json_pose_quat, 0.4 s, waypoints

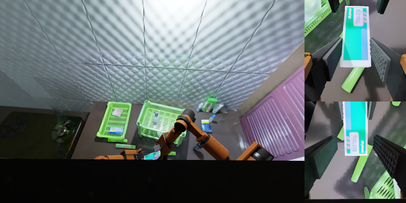R 258 -32 146, -9 26 -96, 95 32 0, 53. L 241 19 124, 22 -60 -77, -94 -34 -1, 38. Base. Camera 57 -1 944, 59 0 -81, 1 -100 0
{"right": {"position": [0.258, -0.032, 0.146], "rotation": [0.112, -0.578, -0.804, -0.078], "gripper": 0.053}, "left": {"position": [0.241, 0.019, 0.124], "rotation": [0.191, 0.771, -0.540, 0.279], "gripper": 0.038}, "base": [0.000, 0.000, 0.000]}

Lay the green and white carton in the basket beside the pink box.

{"right": {"position": [0.258, -0.072, 0.156], "rotation": [0.112, -0.650, -0.744, -0.106], "gripper": 0.054}, "left": {"position": [0.231, 0.059, 0.124], "rotation": [0.194, 0.772, -0.537, 0.279], "gripper": 0.035}}
